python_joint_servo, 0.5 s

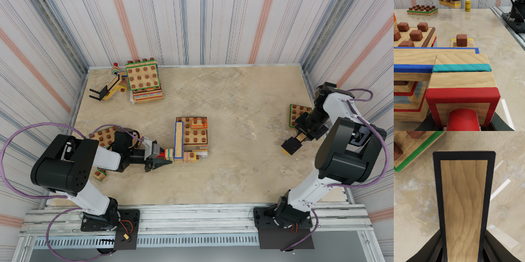R joints -21 101 73 -63 1 30, 292 -423 75, -1 -1 -100, -78 -62 1, 31. L joints -11 96 20 28 72 46, 214 101 63, 3 -97 -24, -100 -3 1, 31. Camera -113 -6 845, 49 0 -87, -2 -100 -1
right.servo_j([-0.361, 1.755, 1.280, -1.091, 0.018, 0.526])
right.gripper.move(0.031)
left.servo_j([-0.199, 1.673, 0.345, 0.487, 1.253, 0.801])
left.gripper.move(0.031)

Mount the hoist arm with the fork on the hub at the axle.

right.servo_j([-0.340, 1.702, 1.490, -1.370, 0.011, 0.543])
right.gripper.move(0.000)
left.gripper.move(0.000)
